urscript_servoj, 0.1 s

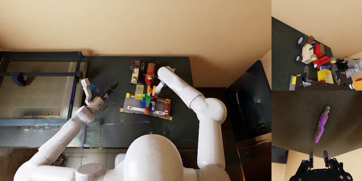R joints 84 11 -113 -43 -18 -2 64, 642 -207 80, 36 -34 -87, 70 72 1, 24. L joints -24 68 43 -114 -119 1 12, 515 188 230, 82 -48 -30, -11 -65 76, 56. Camera 36 52 1191, 42 0 -91, 0 -100 0
servoj([1.4634, 0.1857, -1.9689, -0.7420, -0.3162, -0.0356, 1.1218]) # right
rq_move(170) # right
servoj([-0.4228, 1.1882, 0.7580, -1.9884, -2.0746, 0.0168, 0.2070]) # left
rq_move(52) # left

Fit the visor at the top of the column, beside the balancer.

servoj([1.4600, 0.1945, -1.9759, -0.7706, -0.3190, -0.0098, 1.1145]) # right
rq_move(171) # right
rq_move(50) # left
